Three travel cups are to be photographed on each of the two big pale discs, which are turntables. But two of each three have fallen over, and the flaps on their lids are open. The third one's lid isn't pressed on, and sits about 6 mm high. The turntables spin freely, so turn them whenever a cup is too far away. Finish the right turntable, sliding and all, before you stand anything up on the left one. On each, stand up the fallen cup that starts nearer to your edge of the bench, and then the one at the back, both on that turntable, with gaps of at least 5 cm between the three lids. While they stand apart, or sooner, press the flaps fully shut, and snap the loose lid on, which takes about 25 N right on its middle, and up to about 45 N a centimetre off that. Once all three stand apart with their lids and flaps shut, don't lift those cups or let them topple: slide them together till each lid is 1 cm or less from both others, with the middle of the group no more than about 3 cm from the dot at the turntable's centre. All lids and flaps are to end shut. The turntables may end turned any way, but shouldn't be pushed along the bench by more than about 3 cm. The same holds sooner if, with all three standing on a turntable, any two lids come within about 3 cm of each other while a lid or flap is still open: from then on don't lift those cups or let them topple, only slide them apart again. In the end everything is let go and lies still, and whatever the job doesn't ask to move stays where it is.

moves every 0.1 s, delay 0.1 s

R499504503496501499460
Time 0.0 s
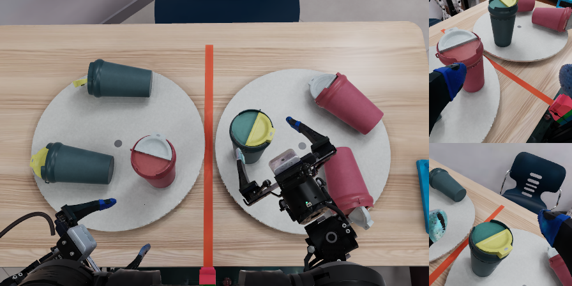C571 R519675317454513588585477547091e547671217 L465688282576525560562500422091e427647204

R499507506492502498460
R497509511487502497460
R495511514484503495460
R495510515484503495460
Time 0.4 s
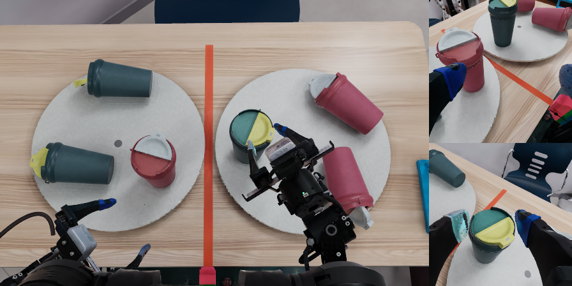C571 R520681320458530586585481548038e546673222 L465688282576525560562500422091e427647204

R495509514484503496471e498512533
R497508513483503496489e499510536
R497509512482503495500
R498508512483504495500
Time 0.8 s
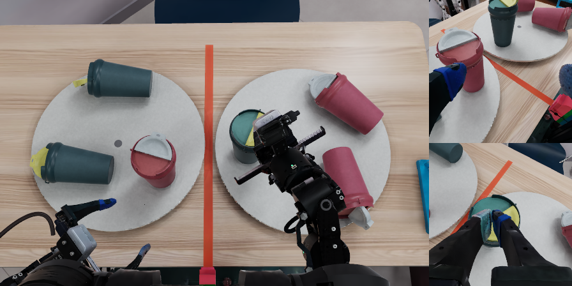C571 R519687325465555576586488549000e545678234 L465688282576525560562500422091e427647204

R496507510483503496500
R497506508483503495500
R498505508483504495500e502496540
R497502505490502498500e510495526
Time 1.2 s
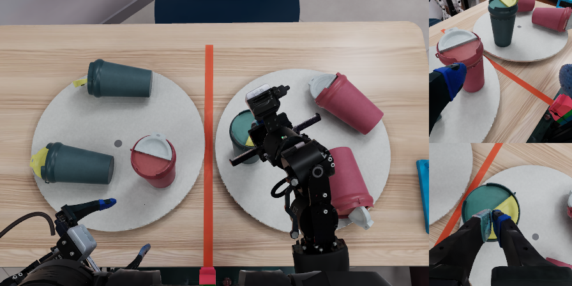C571 R518691328474575560588494546000e542679249 L465688282576525560562500422091e427647204

R500502504490502496500
R501507501484503494500
R498502504490502496500
R506502504490502492500
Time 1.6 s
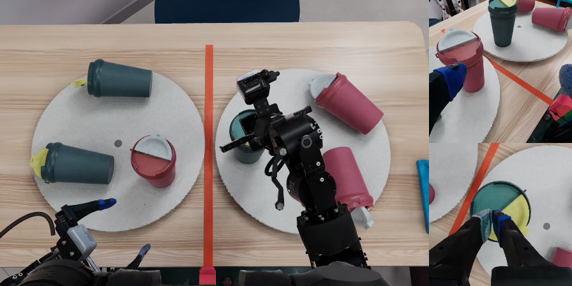C571 R517693329478586547590499544000e549674262 L465688282576525560562500422091e427647204

R500505500484504494500e539456544
R507503504483505490500
R505501504484504490500
R504500502483504491500
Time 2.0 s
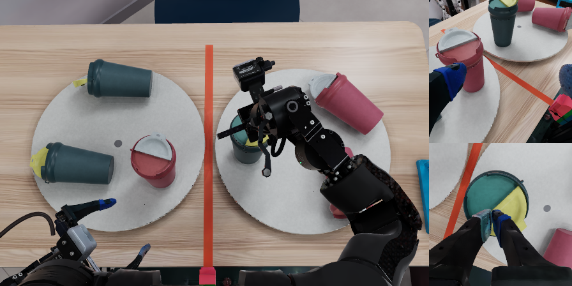C571 R517695329487596526592502539000e561659277 L465688282576525560562500422091e427647204

R504499501483505491500
R504498502488505492500
R502498501491503493500
R501500499495501496500
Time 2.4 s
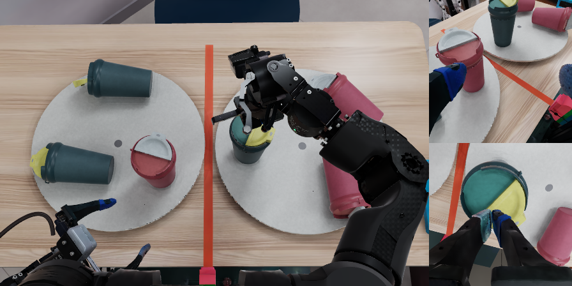C571 R518695329497600505594501533000e560646288 L465688282576525560562500422091e427647204

hold
hold
hold
R498507499
R497514499
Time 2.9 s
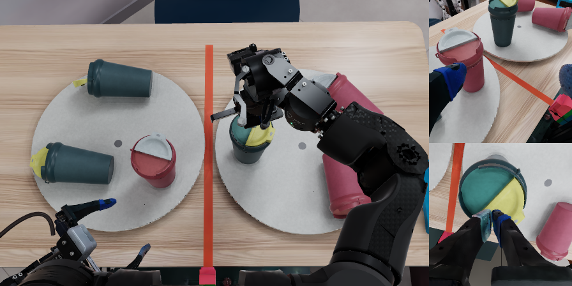C571 R518695329499600503595500532000e559643290 L465688282576525560562500422091e427647204

R497516498
R499516497
R501515495497500499500
R503516491496500499500
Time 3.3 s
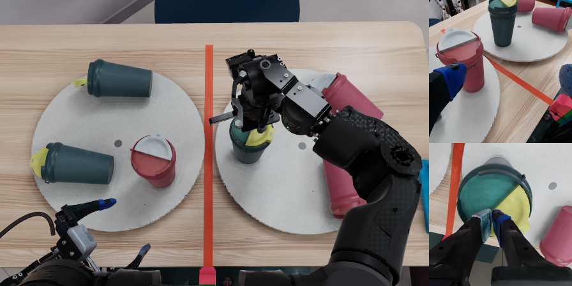C571 R518700329499600502595500531000e557645290 L465688282576525560562500422091e427647204

R503516489496500499500
R504521485494500498500
R505524482493499497500
R507527479492500497500
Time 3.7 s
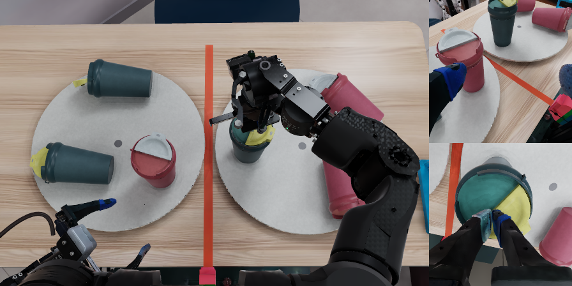C571 R518701329499600502595500531000e557646290 L465688282576525560562500422091e427647204

R507529477491500497500
R507531474490499496500
R507529474490499496500
R508529474490499496500
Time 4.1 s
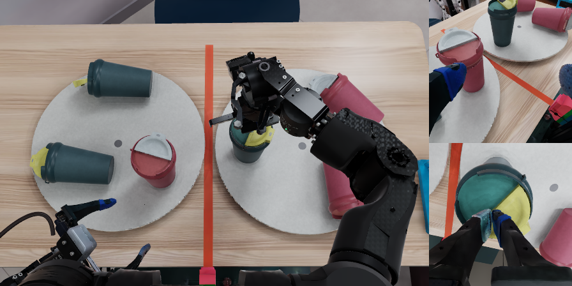C571 R518702329499600502595500531000e557647289 L465688282576525560562500422091e427647204

R504520482493499498500
R500510490497499499500e499509496
R499501494499499500500
R496493498500499501500
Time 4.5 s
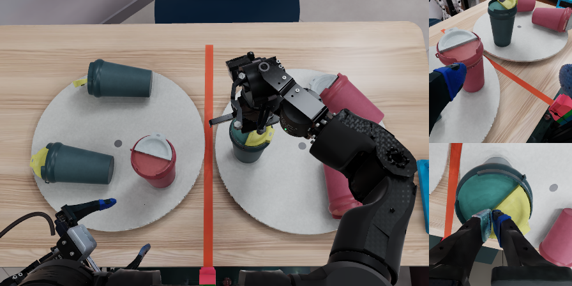C571 R518702329499600503595500532000e557647289 L465688282576525560562500422091e427647204

R503493497
R509494495
R509501496
R503508497
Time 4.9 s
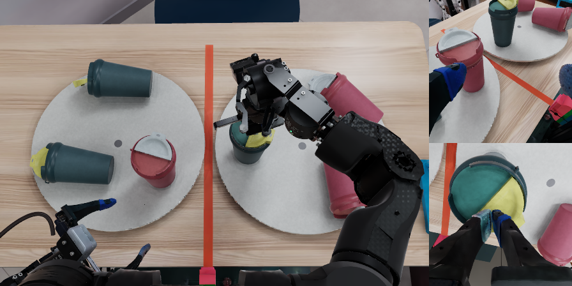C571 R520701327500600502595499532000e559647288 L465688282576525560562500422091e427647204

R500509496499499500500
R500507494
R499498497
R498491499500500501500
R497480500
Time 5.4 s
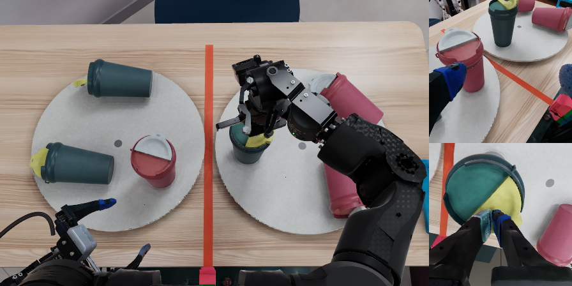C571 R521702327500600502595500532000e560647288 L465688282576525560562500422091e427647204

R497472502
R497480503
R501492502
R501501498
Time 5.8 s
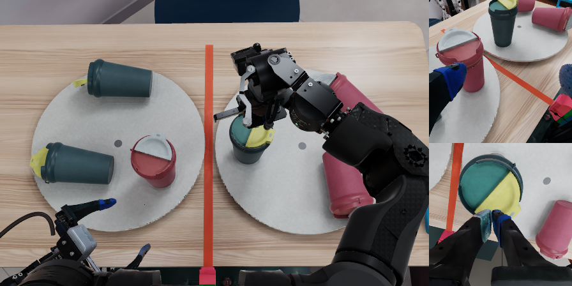C571 R520694328498600503595501532000e561642289 L465688282576525560562500422091e427647204

R500501498
R500501498
hold
R504501490502499501500
R508501481505499503500
R511506473507499505500
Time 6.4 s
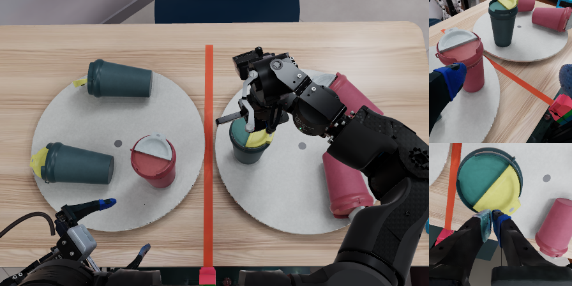C571 R521694325498600505595501532000e563643287 L465688282576525560562500422091e427647204

R511510469509498506500
R509510471508498505500
R505517474508499504500
R502524478510500504500
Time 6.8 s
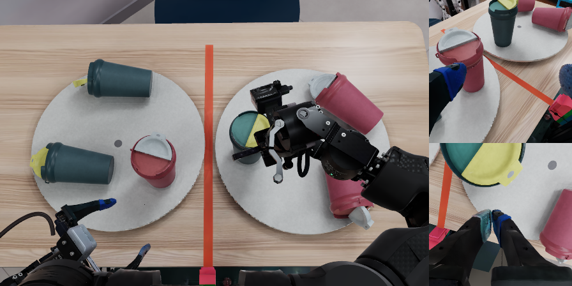C571 R526698314491598516594503533000e574646275 L465688282576525560562500422091e427647204

R502526477508500503500e509519468
R501528479507500503500e505520468
R498531480508500504500
R499530480506500503500
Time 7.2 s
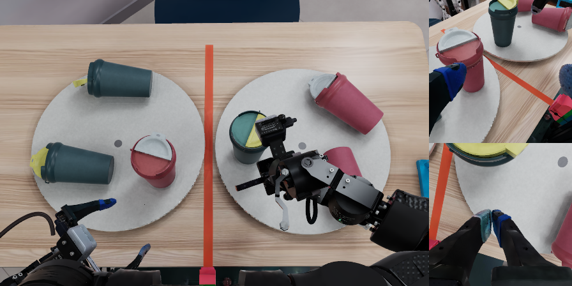C571 R526709308487594530594503533000e578651263 L465688282576525560562500422091e427647204

R500529479507500502500
R501531478508500502500e499513470
R501531476506500502500e497514470
R501532479507502502500
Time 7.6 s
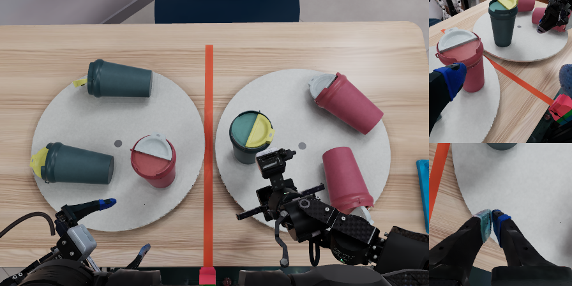C571 R526720300483589542594502534000e579655253 L465688282576525560562500422091e427647204

R499532482510501503500
R501524485505501502500
R502517490502500500500
R499511498504500501500e493509486
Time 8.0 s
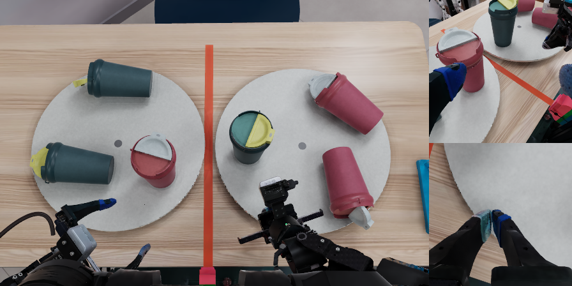C571 R526730295482584551595501532000e577659245 L465688282576525560562500422091e427647204

R499511498e492509486
R501511497
R501508501
R501506502
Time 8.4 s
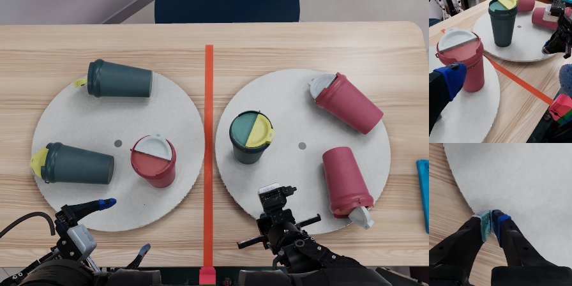C571 R526734294481583553594501533000e575661242 L465688282576525560562500422091e427647204

R501505502
R500505501
R497508496497500499500e493507493
R497511490493500498500e491508493
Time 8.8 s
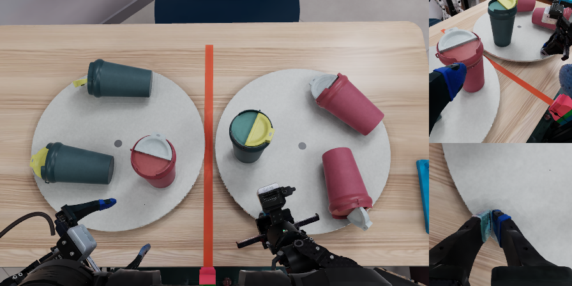C571 R525735295480582554594501534000e573663242 L465688282576525560562500422091e427647204

R490510497493501498500
R482509506494501498500
R479510514495501499500
R480510517496500498500
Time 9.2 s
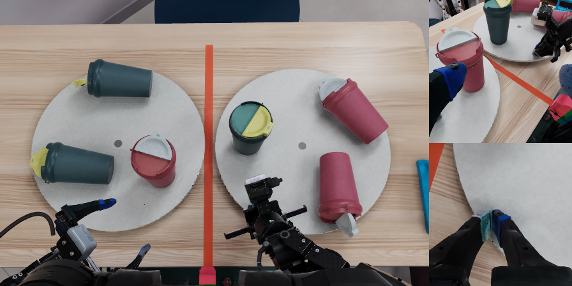C571 R519735300481583553595501533000e568668243 L465688282576525560562500422091e427647204

R485510514496500498500e478515508
R488510516495500498500e477513508
R489510520495501498500
R492510519495501498500
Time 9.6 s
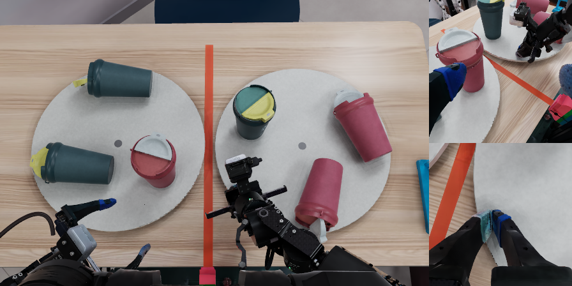C571 R510735310480582553594502533000e559673249 L465688282576525560562500422091e427647204

R496511521495501497500
R498511525495501497500
R501511523495501497500
R506512523495502497500
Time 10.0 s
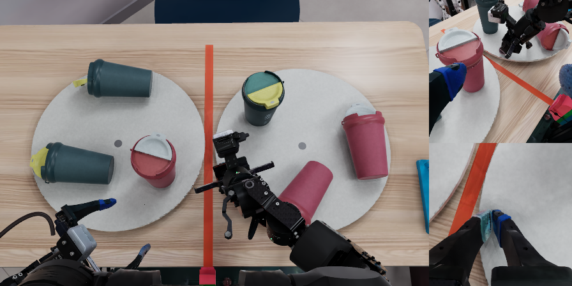C571 R505735322480583553594501534000e551675258 L465688282576525560562500422091e427647204

R508512526495502497500e482499518
R510512524496502497500
R514513522495502497500
R518513525495502497500
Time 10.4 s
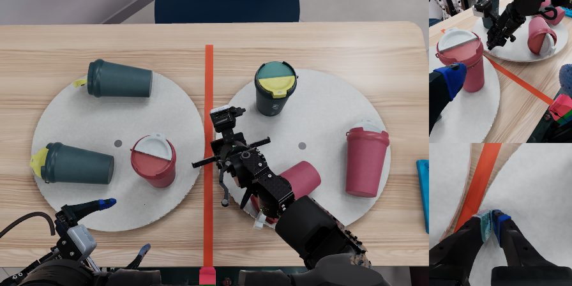C571 R504735335479583553594502534000e545674266 L465688282576525560562500422091e427647204

R519513519495503496500
R520514515495503496500
R520514514495502497500
R519514507495502497500
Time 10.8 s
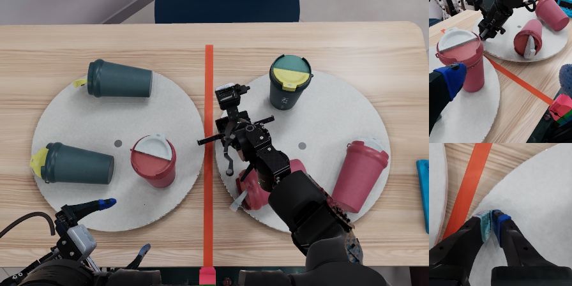C571 R507735347480582553594501534000e540670275 L465688282576525560562500422091e427647204

R516514499494502497500
R508505500498501499500
R501496505502501501500
R501478503
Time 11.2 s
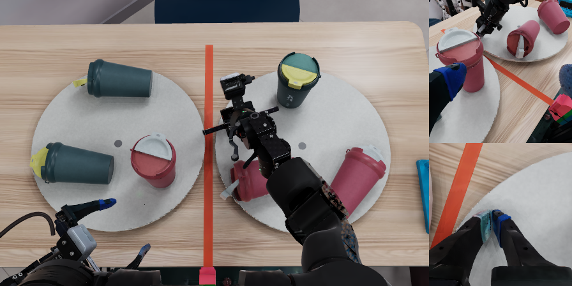C571 R509735352481583553594500534000e539668278 L465688282576525560562500422091e427647204

R501461501
R498469503
R495487503502499502500
hold
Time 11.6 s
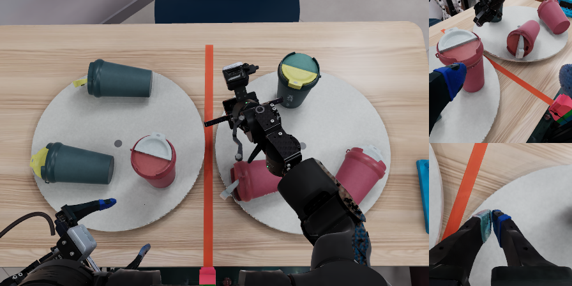C571 R510725352481582554594500533000e544668277 L465688282576525560562500422091e427647204

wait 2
R500498495499497499540
R501495492499493497540
R501489488499487494540
R502487483498484492540
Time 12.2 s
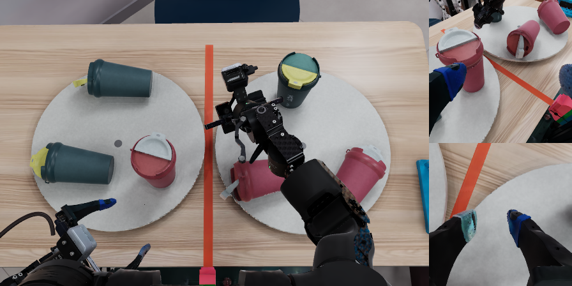C571 R510724350480583551592499539037e546668276 L465688282576525560562500422091e427647204

R501484482498482492540
R501483482498482492532
R501482481499482491515
R502481481499482491505
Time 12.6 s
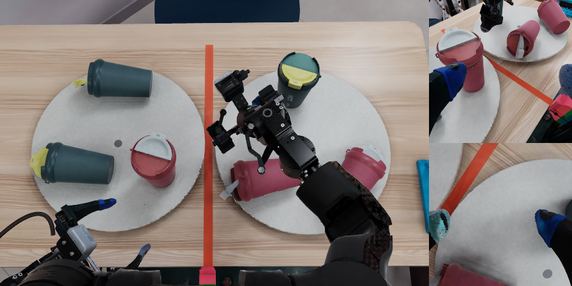C571 R511719342478588542580491560088e553666275 L465688282576525560562500422091e427647204

R502481479499482492500
R502481479499483492500
R502482478498483491500
R501482477498483491500
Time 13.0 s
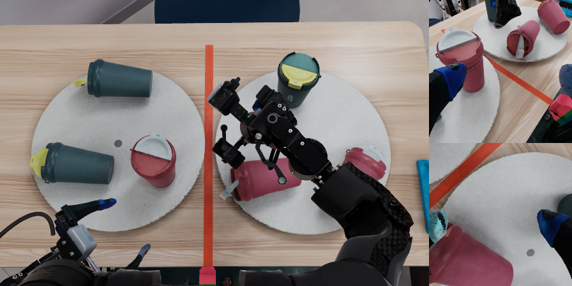C571 R513712332481592533561485577090e560663274 L465688282576525560562500422091e427647204

R503484477499483491500
R504487476500482491500
R505492475500483491500
R505496474499483491500
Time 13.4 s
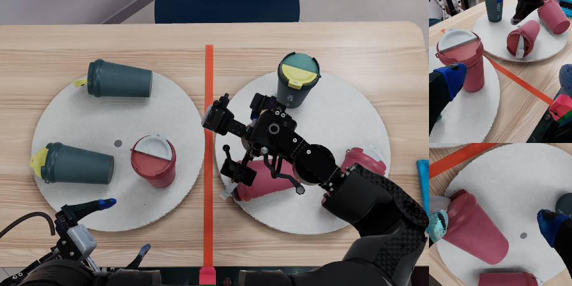C571 R514707322486595527539480590090e564660274 L465688282576525560562500422091e427647204

R505501475499483490500
R506504479499485491500e509490502
R504504486499489494500e507490503
R505504492500491494500
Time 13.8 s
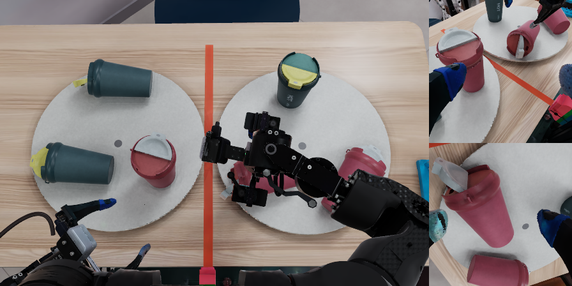C571 R516708313493597522517479596090e567658273 L465688282576525560562500422091e427647204

R503506492501491495500
R504507492500492495500
R504506493500494496500
R503505495500495497500
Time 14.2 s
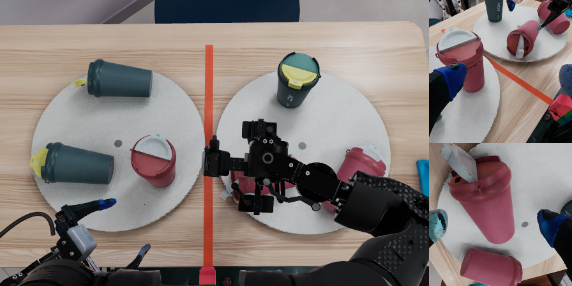C571 R518710310497598522505479598090e568657273 L465688282576525560562500422091e427647204

R503505496500496496500
R503506497500496496500
R503507496500495496500
R502506497500496497500
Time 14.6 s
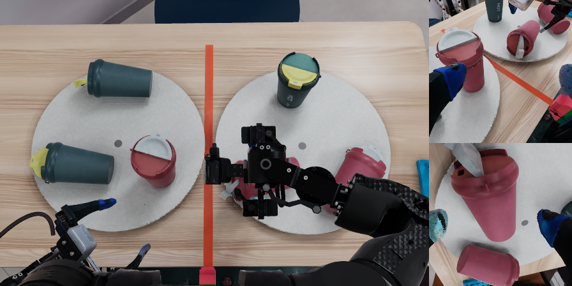C571 R519711309501598522498478598090e568657273 L465688282576525560562500422091e427647204

R501504498
hold
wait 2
R502506500500497497500
R504512500499495494500
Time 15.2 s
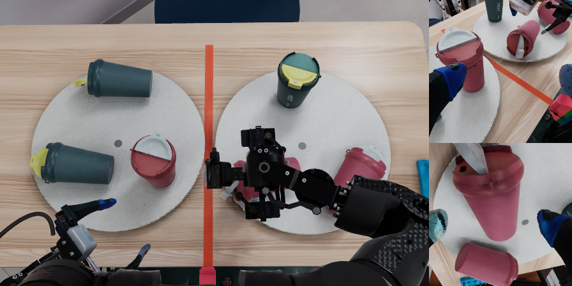C571 R520713308503598522495478597090e568657273 L465688282576525560562500422091e427647204

R508522502499494490500
R511529505500494487500
R508520502499497491500
R506516501499499493500e489512497
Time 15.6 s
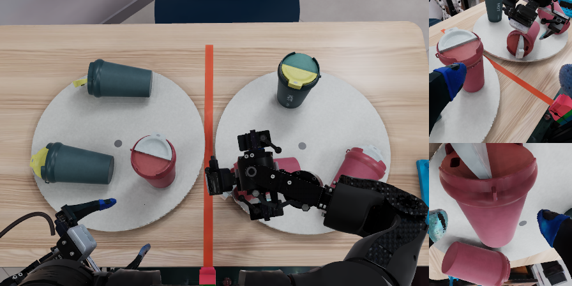C571 R524721309515596522485480597090e564660274 L465688282576525560562500422091e427647204

R505517505501500492500e486514496
R503514501499501495500
R502507501499501497500
R502505503501500497500
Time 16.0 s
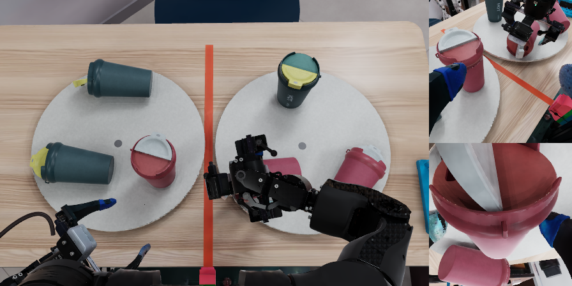C571 R525727310522595521482482597090e560663274 L465688282576525560562500422091e427647204

R501503502501500498468
R501502500500500499468
R500500500500500500481
R500500499500500500483
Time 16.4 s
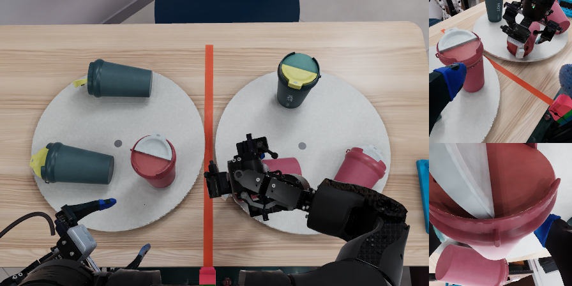C571 R525728311524594523482482597076e559664274 L465688282576525560562500422091e427647204

R500496500500501504483e505501494
R500492500499501508483e510498493
R498486501499503514490
R497480504500503517490
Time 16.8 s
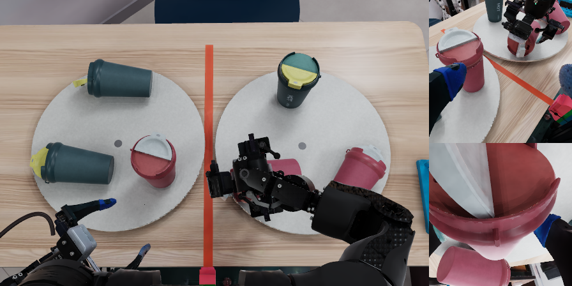C571 R525726310517596521484482597076e562663272 L465688282576525560562500422091e427647204

R497482506501502515490
R498486507502502511490
R499491506502502506490
R499494504
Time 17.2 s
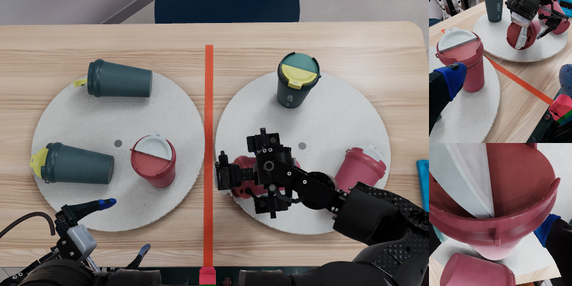C571 R524722310501598520490480598076e568660270 L465688282576525560562500422091e427647204

R499496503
R499497503
R499497503
R499497503
R500497502
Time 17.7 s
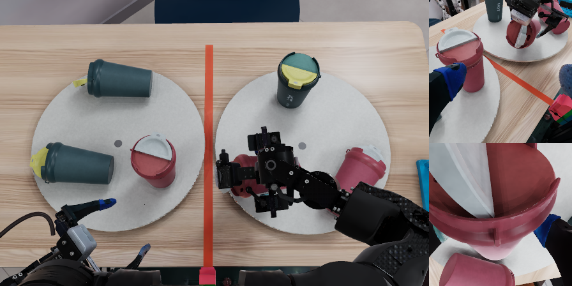C571 R524721311500598520491480597076e568660269 L465688282576525560562500422091e427647204

R500498502
hold
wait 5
R499499501500500504490
R499498502499501508490
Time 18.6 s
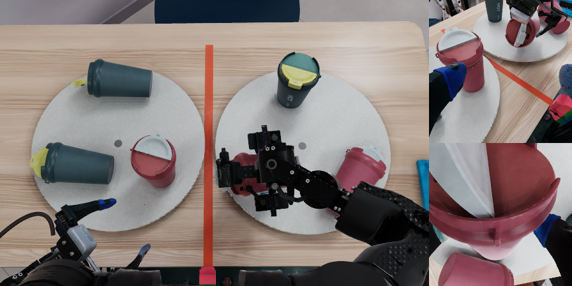C571 R524720311498598521491479597076e569659269 L465688282576525560562500422091e427647204

R500496503499503512490
R498494503499503516490
R499495501499503518490e516486493
R499496500498504518490e515486493
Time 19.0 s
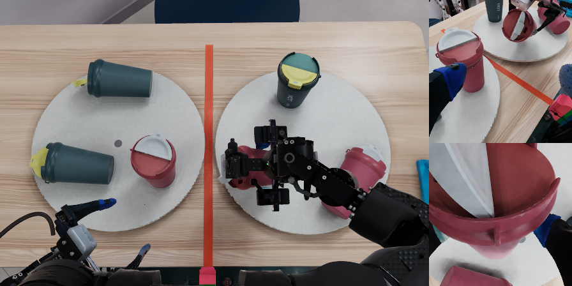C571 R522718313479595521499478598076e573657267 L465688282576525560562500422091e427647204

R500496501498504517490
R499497501499504517490
R499497499499504517490
R500498497498504518490
